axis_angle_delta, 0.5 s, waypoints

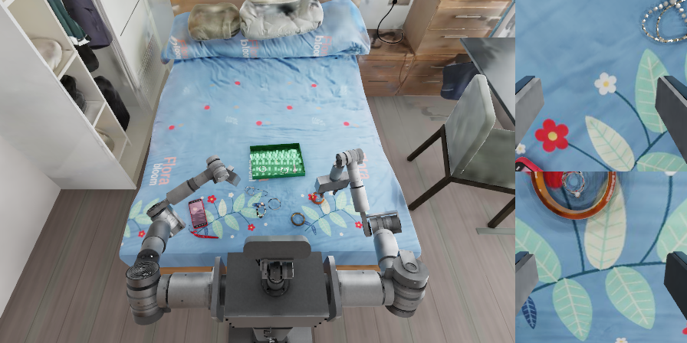R 525 -301 111, 0 0 -100, 21 -98 0, 60. L 596 198 153, 29 -11 -95, -54 -84 -7, 54. Camera -186 30 1382, 56 2 -83, -1 -100 -2

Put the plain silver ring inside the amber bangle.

right position: -0.3 -0.8 0.4; rotation: -0.12 -0.70 -0.70 0.5; gripper: 6.0
left position: 0.0 0.0 0.0
